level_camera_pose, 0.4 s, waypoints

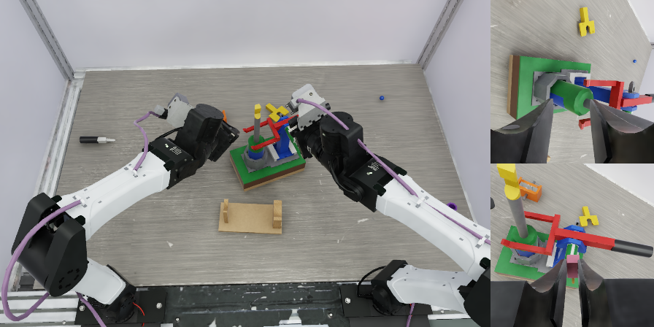R 110 710 512, -42 32 85, 84 -22 49, 11. L -49 772 534, 18 57 80, 64 -69 35, 36. Camera 959, -1 86 51, 100 1 0
R527678378458532585584478549011 L488693384518557580564431535036

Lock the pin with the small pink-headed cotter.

R523671393462508592592497539001 L488693384518557580564432535036
